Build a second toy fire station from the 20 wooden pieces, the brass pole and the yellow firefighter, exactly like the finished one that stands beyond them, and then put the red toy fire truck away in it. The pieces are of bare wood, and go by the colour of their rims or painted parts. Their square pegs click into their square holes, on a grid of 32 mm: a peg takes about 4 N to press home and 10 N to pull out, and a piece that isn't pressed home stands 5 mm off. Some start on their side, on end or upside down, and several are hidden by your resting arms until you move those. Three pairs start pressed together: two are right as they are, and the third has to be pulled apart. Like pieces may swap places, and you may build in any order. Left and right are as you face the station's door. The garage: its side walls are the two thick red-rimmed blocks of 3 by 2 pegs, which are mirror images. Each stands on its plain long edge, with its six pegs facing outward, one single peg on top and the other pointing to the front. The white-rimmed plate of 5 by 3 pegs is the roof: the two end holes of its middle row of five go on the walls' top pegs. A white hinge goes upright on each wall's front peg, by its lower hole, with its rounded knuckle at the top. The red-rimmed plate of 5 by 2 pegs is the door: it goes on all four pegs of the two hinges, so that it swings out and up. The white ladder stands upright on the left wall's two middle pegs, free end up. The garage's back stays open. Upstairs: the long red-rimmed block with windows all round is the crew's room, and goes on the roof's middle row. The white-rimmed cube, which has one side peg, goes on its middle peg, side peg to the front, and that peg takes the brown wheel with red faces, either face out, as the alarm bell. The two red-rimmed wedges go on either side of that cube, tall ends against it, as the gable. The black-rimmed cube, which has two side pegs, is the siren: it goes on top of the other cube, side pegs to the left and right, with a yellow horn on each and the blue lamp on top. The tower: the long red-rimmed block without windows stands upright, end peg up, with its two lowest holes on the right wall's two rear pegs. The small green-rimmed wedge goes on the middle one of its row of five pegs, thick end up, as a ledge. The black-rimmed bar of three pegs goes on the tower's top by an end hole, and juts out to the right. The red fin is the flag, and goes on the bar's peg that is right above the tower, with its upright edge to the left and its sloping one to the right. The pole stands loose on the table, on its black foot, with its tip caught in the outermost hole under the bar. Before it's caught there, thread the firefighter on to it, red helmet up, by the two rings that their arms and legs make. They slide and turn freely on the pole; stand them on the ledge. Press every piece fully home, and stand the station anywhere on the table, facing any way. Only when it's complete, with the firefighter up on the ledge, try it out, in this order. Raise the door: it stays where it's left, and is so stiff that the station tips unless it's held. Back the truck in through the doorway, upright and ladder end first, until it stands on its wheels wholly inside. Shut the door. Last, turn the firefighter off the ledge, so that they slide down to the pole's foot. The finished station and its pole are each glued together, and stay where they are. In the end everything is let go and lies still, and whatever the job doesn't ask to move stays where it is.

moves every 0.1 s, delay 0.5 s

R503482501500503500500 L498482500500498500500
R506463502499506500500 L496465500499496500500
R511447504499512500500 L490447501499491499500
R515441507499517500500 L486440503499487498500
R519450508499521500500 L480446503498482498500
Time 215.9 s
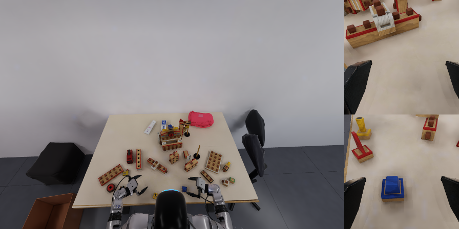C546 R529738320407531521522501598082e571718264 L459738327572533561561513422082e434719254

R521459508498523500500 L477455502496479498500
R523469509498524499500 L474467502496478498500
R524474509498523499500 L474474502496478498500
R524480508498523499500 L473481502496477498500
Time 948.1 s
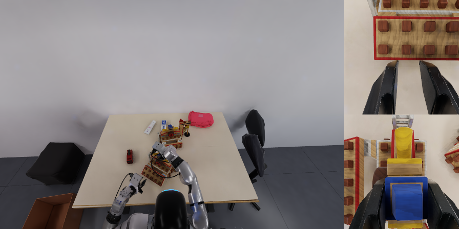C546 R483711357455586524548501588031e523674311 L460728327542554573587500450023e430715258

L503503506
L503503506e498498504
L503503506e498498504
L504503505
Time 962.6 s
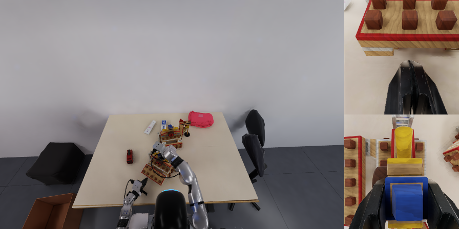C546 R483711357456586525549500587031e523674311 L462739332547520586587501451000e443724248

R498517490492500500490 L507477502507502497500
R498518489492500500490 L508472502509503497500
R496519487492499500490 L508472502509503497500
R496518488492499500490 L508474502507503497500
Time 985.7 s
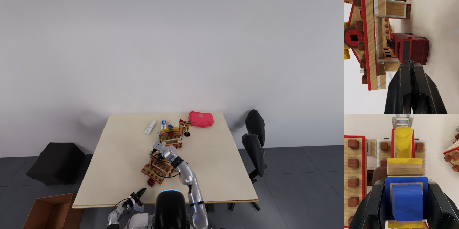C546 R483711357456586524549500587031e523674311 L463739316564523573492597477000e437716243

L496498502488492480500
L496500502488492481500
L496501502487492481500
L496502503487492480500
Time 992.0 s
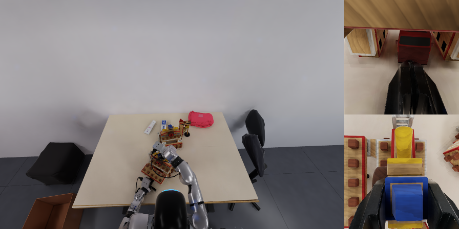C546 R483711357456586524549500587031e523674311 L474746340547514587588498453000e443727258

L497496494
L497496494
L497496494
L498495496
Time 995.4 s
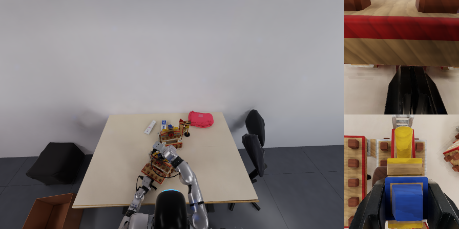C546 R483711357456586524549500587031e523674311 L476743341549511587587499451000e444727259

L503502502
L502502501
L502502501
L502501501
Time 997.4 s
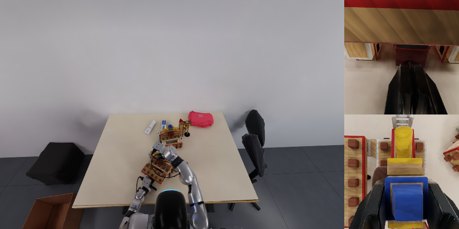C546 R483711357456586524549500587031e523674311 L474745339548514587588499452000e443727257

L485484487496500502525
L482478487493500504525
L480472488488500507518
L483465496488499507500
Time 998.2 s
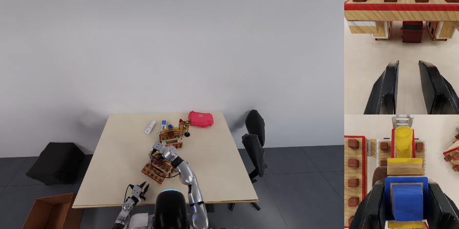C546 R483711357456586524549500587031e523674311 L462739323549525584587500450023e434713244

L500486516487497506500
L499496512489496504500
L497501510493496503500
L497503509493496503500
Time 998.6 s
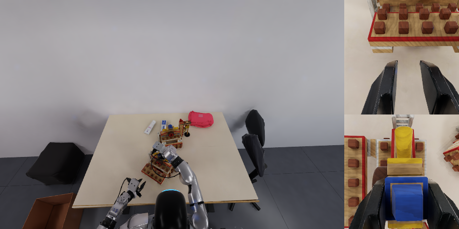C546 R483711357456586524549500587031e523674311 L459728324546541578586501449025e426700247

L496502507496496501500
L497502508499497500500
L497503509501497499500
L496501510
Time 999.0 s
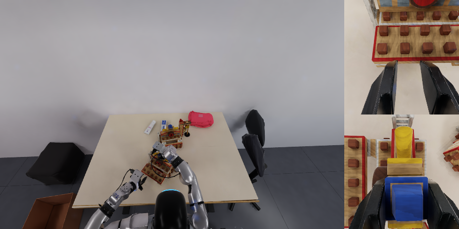C546 R483711357456586524549500587031e523674311 L461721329542558570585501448025e422688260

L495500508501497500500
L494499506501497501500
L495498506
L495497506
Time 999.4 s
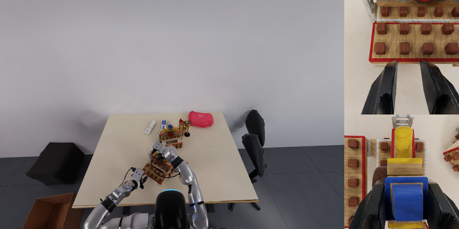C546 R483711357456586524549500587031e523674311 L462723330541562567586499448025e422684264

L495496506
L495496505
L495496505
L494496506
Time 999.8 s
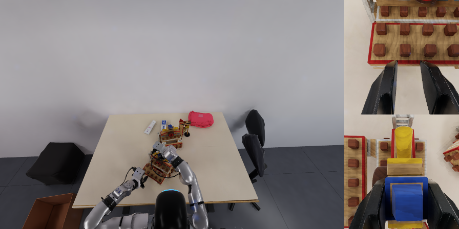C546 R483711357456586524549500587031e523674311 L463724331541562567586498449025e422683266

L494497506
L495497505
L494497505
L495497505
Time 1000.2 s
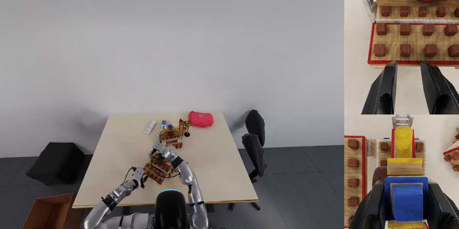C546 R483711357456586524549500587031e523674311 L463724331541562567586499449025e422682266

L495497506
L496499509
L498501513
R502503500499501499490 L498503515501497500500
R503506500 L495508512499496500500
R504510499498501498490 L493514507497496500500
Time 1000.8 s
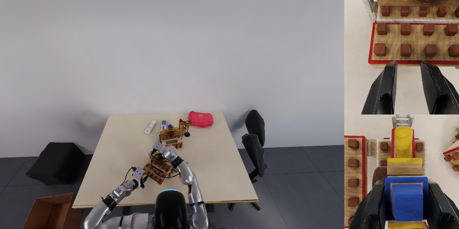C546 R483711357456586524549500587031e523674311 L463724331541563567586499449025e422682266

R506512499497502497490 L493513505497497502500
R506515498496503497490 L490514501500497503500
R506516497495503497490 L488519496500497502500
R505516496496502497490 L488521494501497501500
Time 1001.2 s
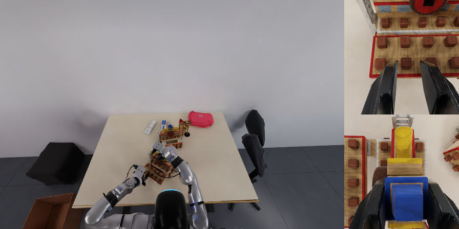C546 R483711357456586524549500587031e523674311 L465722335542560568585501448025e423680270

R505516496496501498490 L490518496
R504515495496501498490 L492516498504499500500
R503515495495501498490 L493515499505499500500
R503515495495502498490 L494511504507499500500
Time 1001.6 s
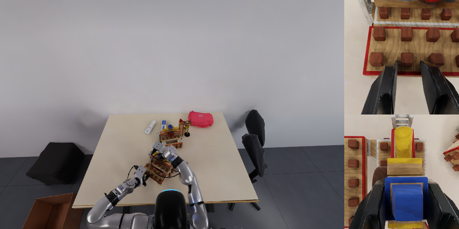C546 R483711357456586524549501587031e523674311 L464728334541563566587497450025e422684271

R504515495495502498490 L495508506508499499500
R502516494495501498490 L496506508509499499500
R501515493494500498490 L496507507508499499500
R501515493494501499490 L497506508509500499500
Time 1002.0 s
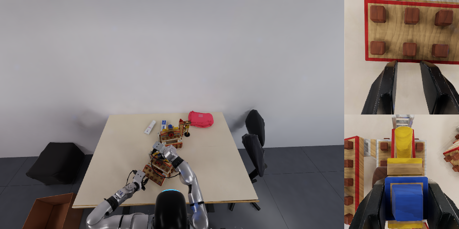C546 R483711357456586525549500587031e523674311 L462736331540562567587496452025e422687268

R501516493494500499490 L498507508508500499500
R500515492494500499490 L499507509509500499500
R500515492494500499490 L500507510509500499500
R499515491494500499490 L500505511509500499500
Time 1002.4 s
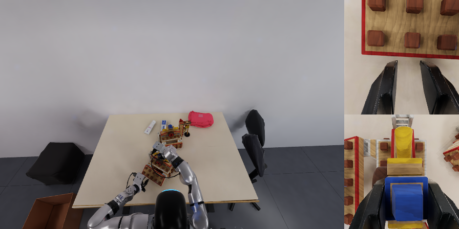C546 R483711357456586525549500587031e523674311 L462739331542555572588496452025e422693266

R498515490494499499490 L500504511508500499500
R498515490493499499490 L501504511508500499500
R498515490493499500490 L502503511509500498500
R499516490493499500490 L502500512510500498500
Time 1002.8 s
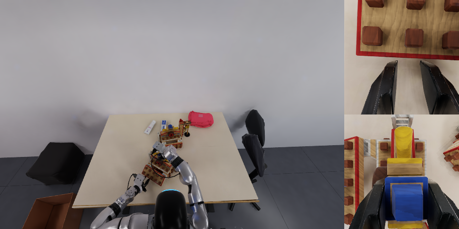C546 R483711357456586524549501587031e523674311 L463742333544547576587496452025e423700264

R498515490494499499490 L503498513510500498500
R498515490493500499490 L504496514510500498500
R498515490493500499490 L505495515511500497500
R498516490493500499490 L503492512510500498500
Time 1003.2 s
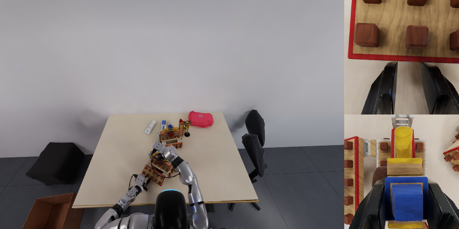C546 R483711357456586524549501587031e523674311 L464744336546539580587497451025e425706264

R498516490493499499490 L501490510508500499500
R498512492495499499490 L500489508506501500500
R499509494496499500490 L500489508505500500500
R499509495497499500490 L500488508505500500500
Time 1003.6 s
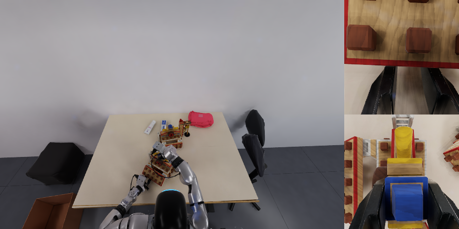C546 R483711357456586524549501587031e523674311 L466747338547533582587497452025e428712264

R499506496 L499490506505500500500
R499504497498500499490 L498492504504500501500
R500502499499500500490 L496493503503499501500
R499501499500499500490 L495493501503499501500
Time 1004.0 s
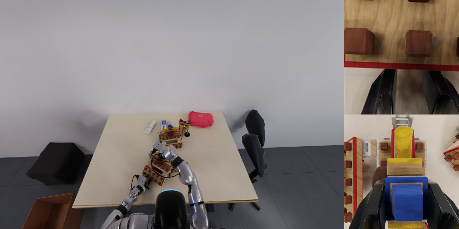C546 R483711357456586524549501587031e523674311 L466747339547530583587498451025e429714265

R500499500501500500490 L496492501503499501500
L496493502
L497494503
L497495504
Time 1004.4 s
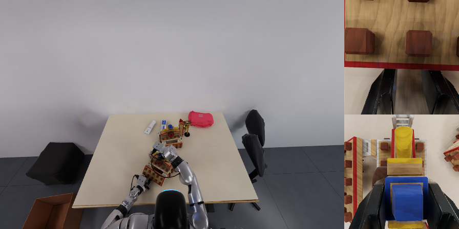C546 R483711357456586524549501587031e523674311 L466747339547530583587498451025e429714265

L497495504
L497495504
L497495504
L498495504
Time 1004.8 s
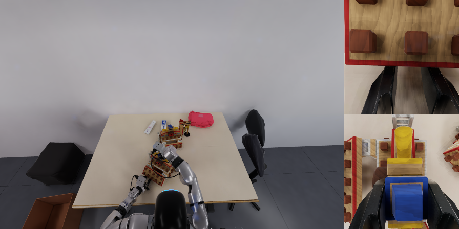C546 R483711357456586525549500587031e523674311 L466746338547529583587498451025e429713264

L498495504
L498496504
L498496504
L498496504
L498496504
L498496504
L494495497503500500500
L490495491504500500500
L487492483501500501500
L487493478496501503500
L490486481491501505500
L494481486489500504500
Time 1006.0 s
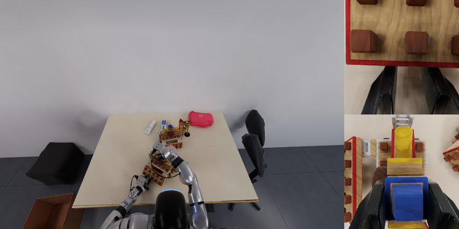C546 R483711357456586525549500587031e523674311 L465746338547529583587499451025e428712263

L499477494487499505500
L502478499486498505500
L504485504489498504500
L505493506492499502500
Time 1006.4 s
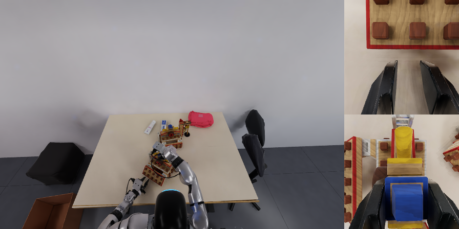C546 R483711357456586525549500587031e523674311 L461743332546530583587502451025e426706259

L503500506494498501500
L501503504495499501500
L500509501495499501500
L500510502496499501500
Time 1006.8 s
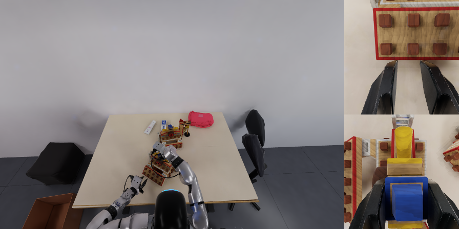C546 R483711357456586525549500587031e523674311 L460735331544544578587502450025e422692262

L499511503497498501500
L498511502497498501500
L497509500497499501500
L496507499498499502500
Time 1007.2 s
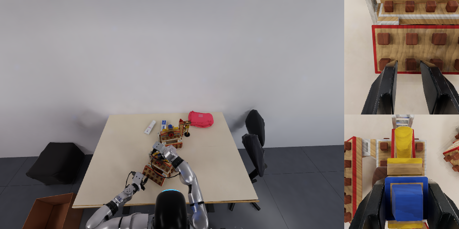C546 R483711357456586525549500587031e523674311 L462732333543547577587501450025e422690265

L497506499
L497505499
L497505499
L497505499
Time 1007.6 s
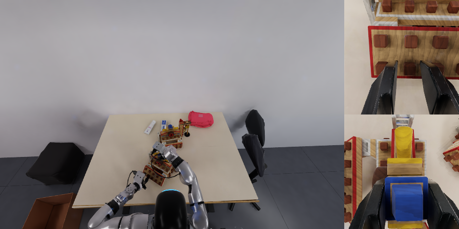C546 R483711357456586525549500587031e523674311 L463733335544548576587500451025e422693266

L497505499
L497505498
L497505499
L498504499
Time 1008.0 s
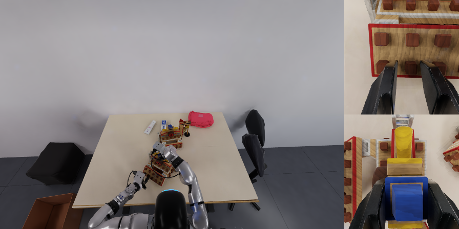C546 R483711357456586525549500587031e523674311 L463734335543548576587500451025e422694266

L498504499
L497505498
L497504498
L498504499
L498503499
L498503499
L498504499
L498504499
L498504499
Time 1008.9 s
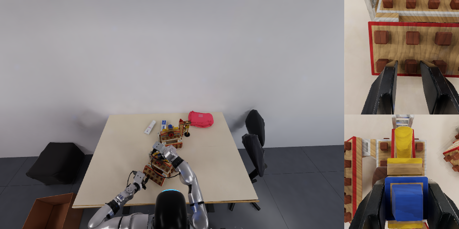C546 R483711357456586525549500587031e523674311 L463734335543549576587500451025e422694266

L497504499
L497504499
L498507498
L498510498
L498511498
L498511498
L498508498
L497506498
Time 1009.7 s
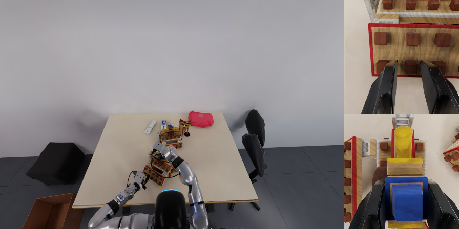C546 R483711357456586525549500587031e523674311 L463734335543548576587500451025e422694266

L497505499499500501475
L497505499498500501475
L496505499498500501487
L497505499498500501487
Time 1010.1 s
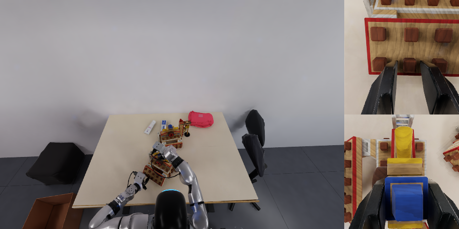C546 R483711357456586525549500587031e523674311 L464736335543548576587500451025e422696266

L497505499498499501487
R500505498498500499490 L497508500500499500490
R501510497497500499490 L498511501502499499490
R499514493495500499490 L499513502504499498490
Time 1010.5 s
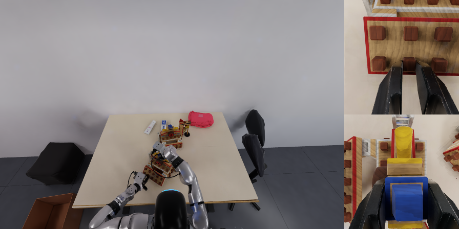C546 R483711357456586525549500587031e523674311 L464736335543548576587500451014e422696266

R498519489493499498490 L499514503504499498490
R498518489493499499490 L499514503504500499490
R498517489493499499490 L499513504504500499490
R496517488493499499490 L500512504504500499490
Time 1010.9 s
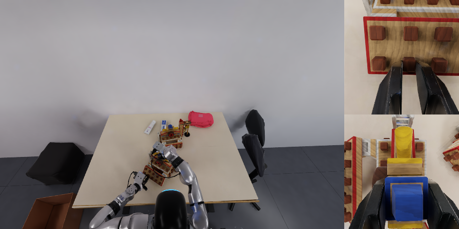C546 R484711357456586525550500587031e523674311 L464736335544546577587500450014e422697265

R497517489493499499490 L500511505504499499490
R497517489493499499490 L500510505504499499490
R497517489493499499490 L500510506504499498490
R497517489493499499490 L501509506504499498490
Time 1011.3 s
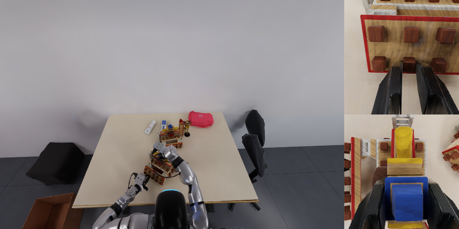C546 R484711357456586525550500587031e523674311 L465739336546539580587499450014e424703264

R496517489493499499490 L501509507503499499490
R496517489493499499490 L501508507
R496517489493499499490 L501508507
R496516489493498500490 L500506505
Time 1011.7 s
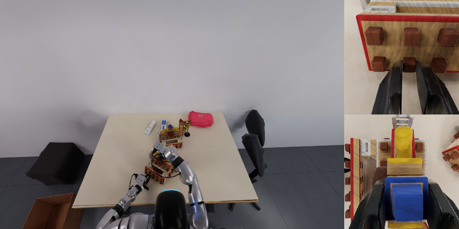C546 R484711357456586525550500587031e523674311 L465741337547533582587499450014e426708264

R496516488493498500490 L500505504
R495514489494498500490 L499505502
R495511491495498500490 L499505502
R496509493496498500490 L499504500
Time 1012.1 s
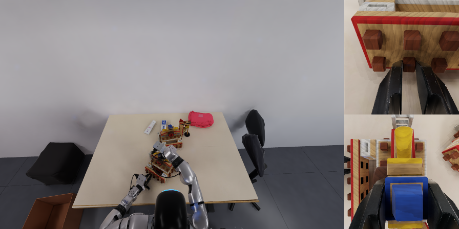C546 R484711357456586525550500586031e523674311 L467743339549528583586500449014e428712264

R496507494497498500490 L498504499
R496504495498498500490 L497503498
R495502496 L497502498
R496500498500498500490 L496502497
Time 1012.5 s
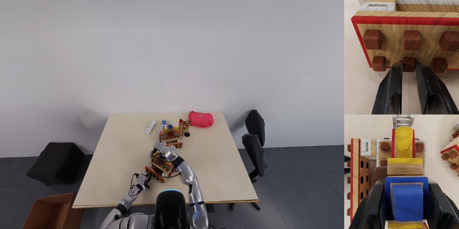C546 R484711358456586526551500586031e524674311 L467744340549527583586500449014e428713265

R497500498 L496502498
R496500498 L497502499499499501514
R498500499 L497502499499499500512
R498500499 L497502499499499500510
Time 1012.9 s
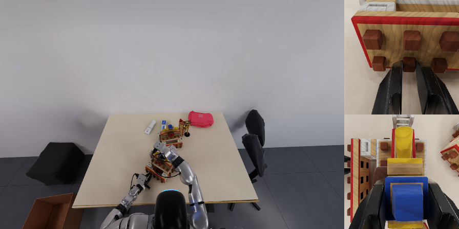C546 R484711358456586526550500586031e523674311 L467744340548527583586500450014e428713265

R497500498 L499503498
R497500499 L498504499
R498500499 L499504499
R498500499 L499504498
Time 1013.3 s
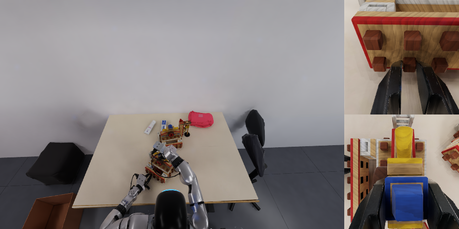C546 R484711357456586525550500587031e523674311 L466743340548528583587500450020e428712265

R497500498 L499504498
R497500499 L499503498
R497500499 L499503499
R498500499 L499503498
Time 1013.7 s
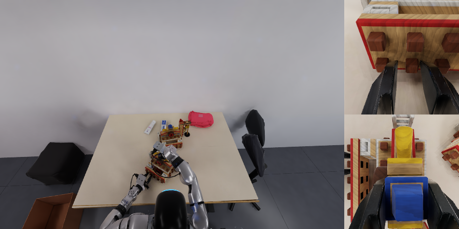C546 R484711357456586525550500587031e523674311 L466743340547527584587501451025e428712264

R497500498 L500504498
R497500498 L500504498
R497500499 L500504498
R498500499 L500504498
R497500499 L500504498
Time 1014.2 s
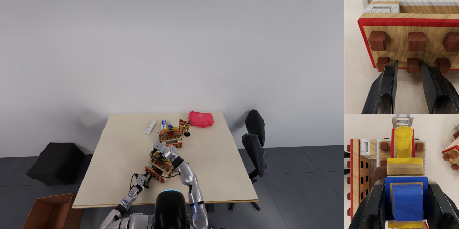C546 R484711357456586525550500587031e523674311 L466743340547527584587501451025e428712264

R497500498 L500503499
R498500499 L500503499
R497500499 L500502499
R497500499
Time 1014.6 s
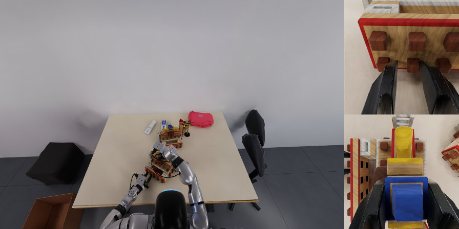C546 R484711357456586525550500587031e523674311 L466743340547527584587501451025e428712264

R497500499
R497500498
R497500498
R497500499
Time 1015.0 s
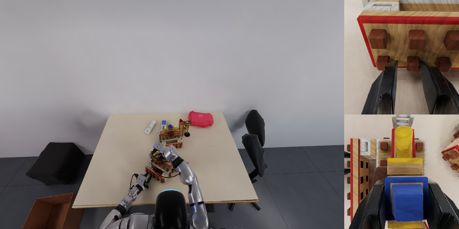C546 R484711357456586525550500587031e523674311 L466743340547528584587501451025e428712264

R497500499
R498500499
R497500498
R497500498
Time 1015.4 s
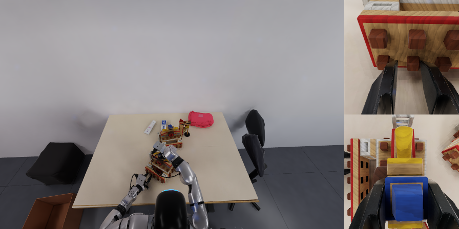C546 R484711357456586525550500587031e523674311 L466744340547528584587500451025e428712264

R497500499500499500523
R497500499500499500523
R497500499500499500519
R496499500
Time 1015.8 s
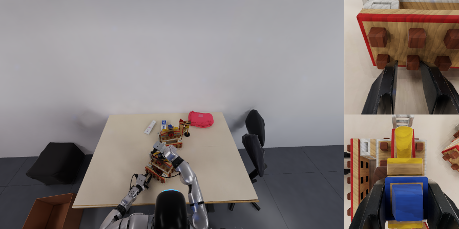C546 R484711357456586525550500587031e523674311 L466744340547528583587500451025e428712264

R495498500
R495498500
R495498500
R497495499502498500500 L498499496
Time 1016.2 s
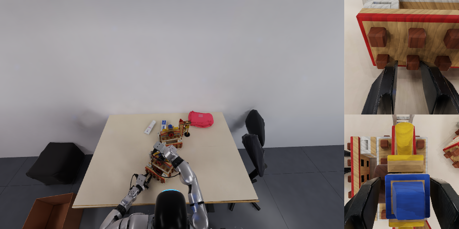C546 R485712357457587524550501586049e523674311 L466744339547528583587500451025e428712264

R499491498502498500500 L495498493
R502486497502498501500 L493495489
R502482497502498501500 L492491489
R502479494502497502500 L490490485
